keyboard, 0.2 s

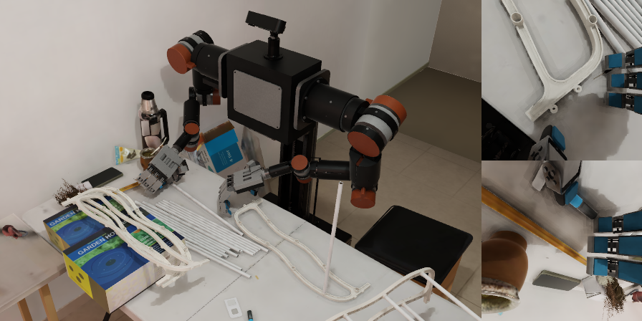R -364 1359 1800, -51 77 38, 76 20 62, 36, tips -99 -61 139, -106 -121 140, -70 -123 129, -44 -138 126. L 19 1339 1684, 23 97 -1, -82 19 -54, 92, tips -104 50 143, -126 157 144, -101 179 142, -67 185 140. Camera 1380, 0 56 83, 100 0 0

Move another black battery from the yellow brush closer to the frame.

R> x1 L> d2 r2 s4 e3 index 1 -1 0 middle -1 1 0
